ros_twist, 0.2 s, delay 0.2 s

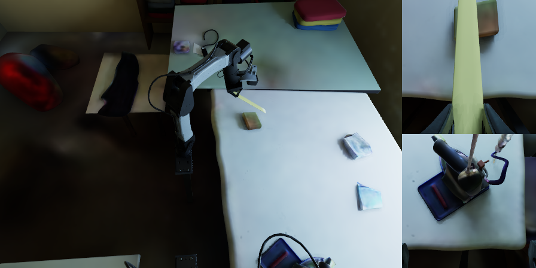R 274 -306 319, 49 2 -87, 2 -100 -1, 98. L 252 448 227, 28 2 -96, 0 -100 -2, 25. Camera 55 -208 967, 3 52 -85, 100 -6 0

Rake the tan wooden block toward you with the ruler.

right_twist: {linear: {x: 0.000, y: 0.000, z: 0.000}, angular: {x: 0.00, y: 0.00, z: 0.00}}
right_gripper: {position: 0.098}
left_twist: {linear: {x: -0.001, y: 0.002, z: 0.002}, angular: {x: 0.00, y: 0.00, z: 0.00}}
left_gripper: {position: 0.000}
